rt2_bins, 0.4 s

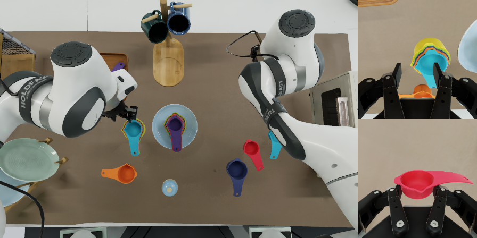R 732 -322 63, 9 -20 -98, -91 -42 0, 57. L 536 195 110, -24 3 -97, -10 -100 0, 54. Camera 461 -5 753, 11 0 -99, 0 -100 0

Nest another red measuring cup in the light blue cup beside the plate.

0 119 155 124 92 112 131 207 169 140 123 126 108 110 99
